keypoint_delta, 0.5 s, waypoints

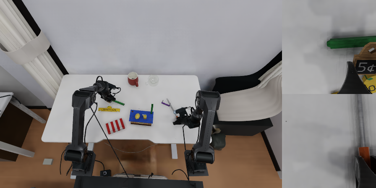R 272 1076 443, -19 86 47, 93 0 37, 11. L -261 1050 588, 1 100 3, 90 1 -44, 33. Camera 1090, -1 85 52, 100 1 0

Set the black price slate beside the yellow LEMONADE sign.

R500500500510500504489500496 L481486504446501505516499489
